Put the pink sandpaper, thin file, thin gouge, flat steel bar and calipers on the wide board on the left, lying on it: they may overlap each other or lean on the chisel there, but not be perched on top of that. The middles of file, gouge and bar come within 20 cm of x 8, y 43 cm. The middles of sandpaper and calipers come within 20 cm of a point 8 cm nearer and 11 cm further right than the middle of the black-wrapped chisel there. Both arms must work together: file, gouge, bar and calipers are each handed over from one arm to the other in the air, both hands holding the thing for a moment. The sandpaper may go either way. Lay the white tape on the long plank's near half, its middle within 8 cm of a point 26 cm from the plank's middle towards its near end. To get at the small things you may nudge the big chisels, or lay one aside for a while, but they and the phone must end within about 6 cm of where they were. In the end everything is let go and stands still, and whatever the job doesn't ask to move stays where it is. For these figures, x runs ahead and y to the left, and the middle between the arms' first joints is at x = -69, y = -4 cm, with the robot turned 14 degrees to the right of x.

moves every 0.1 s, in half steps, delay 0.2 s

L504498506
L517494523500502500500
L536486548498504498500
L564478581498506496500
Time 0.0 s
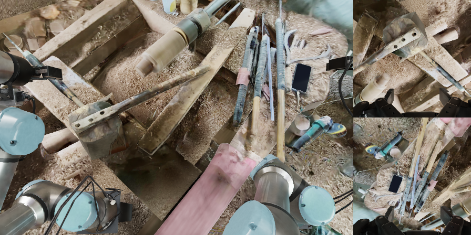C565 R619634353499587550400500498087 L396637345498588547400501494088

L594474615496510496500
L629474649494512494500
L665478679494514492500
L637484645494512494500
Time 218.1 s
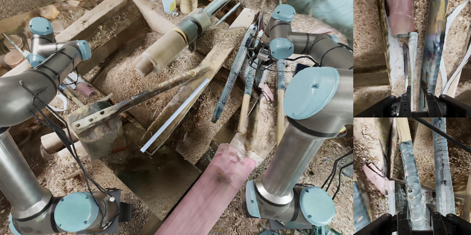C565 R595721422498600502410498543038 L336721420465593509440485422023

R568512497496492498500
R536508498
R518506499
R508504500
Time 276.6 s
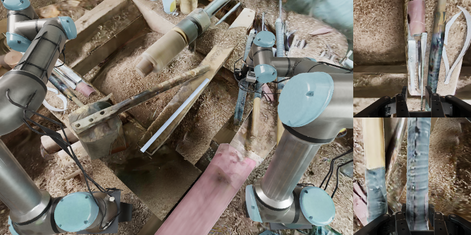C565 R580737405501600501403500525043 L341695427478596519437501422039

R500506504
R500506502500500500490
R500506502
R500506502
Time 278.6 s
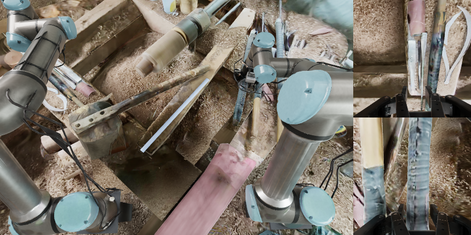C565 R580739406500600500403500526054 L341695427478596519437501422039

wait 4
R500488500
R500476500
R500464498
R500454500
R500456500
R500454500
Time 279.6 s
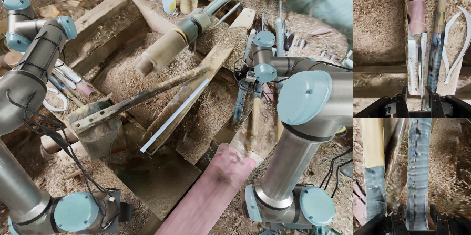C565 R580738406500600500403500525054 L341695427478596519437501422039

R500454500
R500452500
R500450500
R500448500
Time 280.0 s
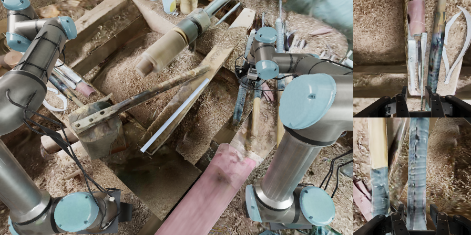C565 R580733406500600500403500525054 L341695427478596519437501422039

R500446498
R500446498
R500454498
R500454500
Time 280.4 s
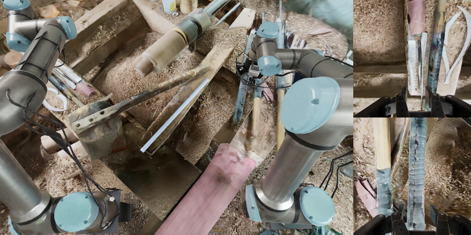C565 R580727406500600500403500525054 L341695427478596519437501422039

R500454500
R500450500
R500448500
R500448500
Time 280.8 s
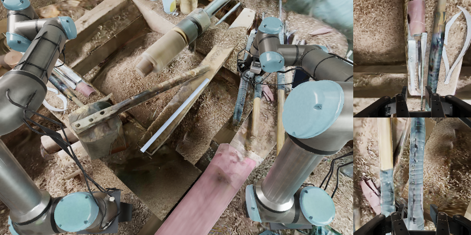C565 R580722406500600500403500525054 L341695427478596519437501422039

R500446498
R500446498
R500452498
R500452498
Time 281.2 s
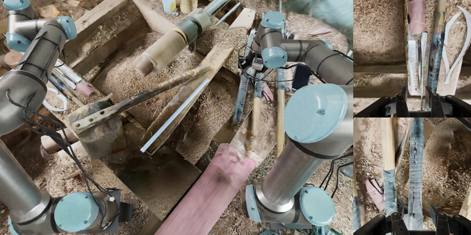C565 R580716406500600500403500525054 L341695427478596519437501422039

R500452500
R500450500
R500448500
R500448500
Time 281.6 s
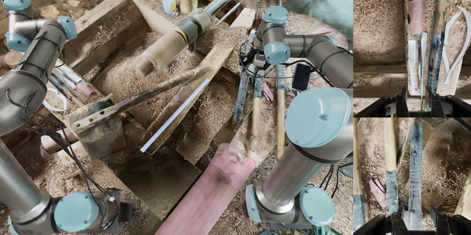C565 R580710406500600500403500525054 L341695427478596519437501422039

R500448498
R500450498
R500448498
R500448498
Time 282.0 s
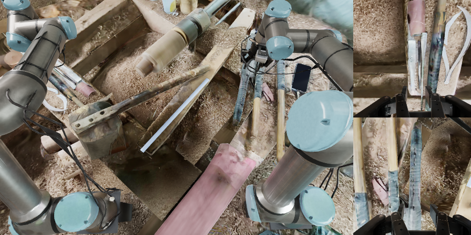C565 R580705406500600500403500525054 L341695427478596519437501422039

R500448498
R500456498
R500468500
R500480500
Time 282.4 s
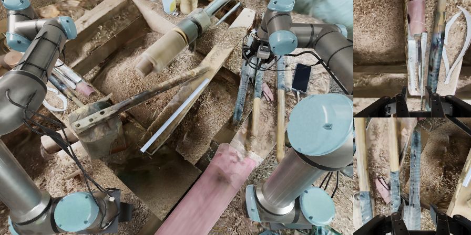C565 R580699406500600500403500525054 L341695427478596519437501422039

R500488500
R500492498
R500494498
R500496498
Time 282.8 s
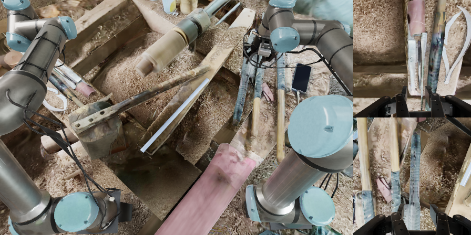C565 R580696406500600500403500525054 L341695427478596519437501422039

hold
hold
hold
hold
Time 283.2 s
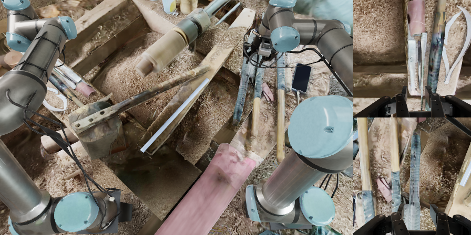C565 R580696406500600500403500525054 L341695427478596519437501422039

hold
hold
hold
hold
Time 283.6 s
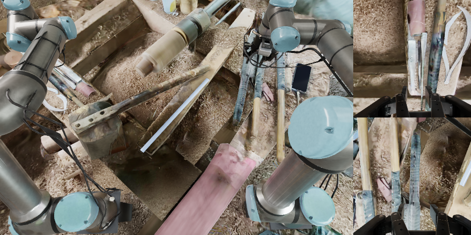C565 R580695406500600500403500525054 L341695427478596519437501422039

hold
hold
hold
hold
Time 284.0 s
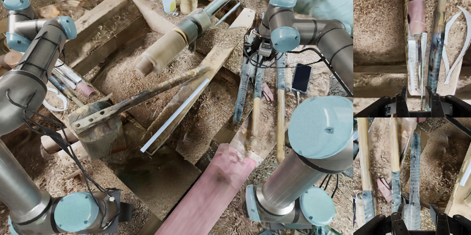C565 R580695406500600500403500525054 L341695427478596519437501422039

hold
hold
hold
hold
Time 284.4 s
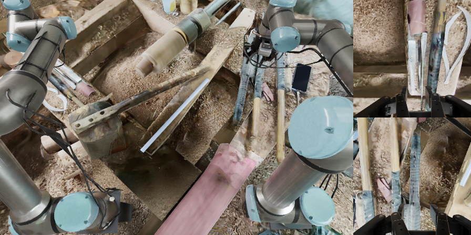C565 R580695406500600500403500525054 L341695427478596519437501422039

done
